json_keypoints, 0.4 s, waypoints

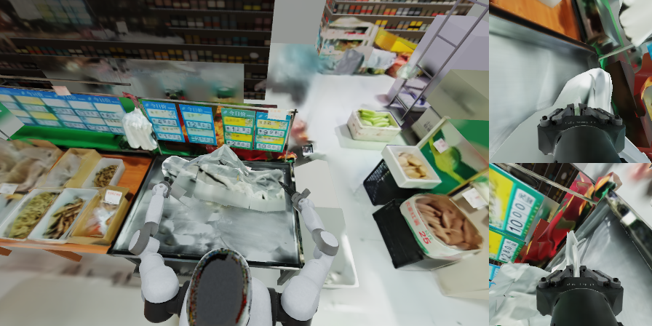R 787 -261 96, 81 49 -34, -2 -54 -84, 10. L 764 581 77, 75 26 -61, 66 -22 71, 11. Camera -54 -49 1323, 63 4 -77, 7 -100 1
{"right": {"points": [689.9, -319.8, 136.4, 786.9, -253.2, 108.5, 786.2, -269.8, 83.0]}, "left": {"points": [674.1, 549.5, 150.7, 773.8, 577.7, 88.3, 753.4, 584.5, 66.4]}}

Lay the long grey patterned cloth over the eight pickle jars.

{"right": {"points": [688.0, -322.0, 124.2, 784.7, -258.1, 91.2, 784.1, -269.0, 74.4]}, "left": {"points": [673.3, 549.6, 140.5, 769.2, 579.0, 73.9, 755.9, 583.4, 59.6]}}
